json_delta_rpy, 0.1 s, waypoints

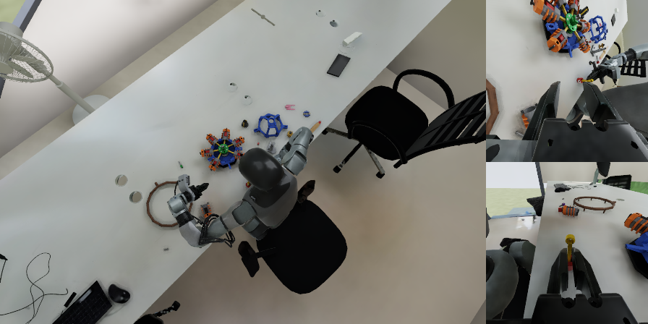R 103 -7 53, 12 95 -28, 99 -13 0, 5. L 219 171 151, 6 -78 -62, -46 -57 68, 35. Camera -76 196 1235, 23 -20 -95, -68 -74 -1

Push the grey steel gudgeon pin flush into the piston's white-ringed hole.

{"right": {"position": {"x": -0.5, "y": -0.5, "z": -0.2}, "rotation": {"roll": -0.1, "pitch": 0.1, "yaw": 0.3}, "grip": 0.00}, "left": {"position": {"x": -9.1, "y": 49.2, "z": -20.0}, "rotation": {"roll": 7.7, "pitch": -1.7, "yaw": 16.0}}}
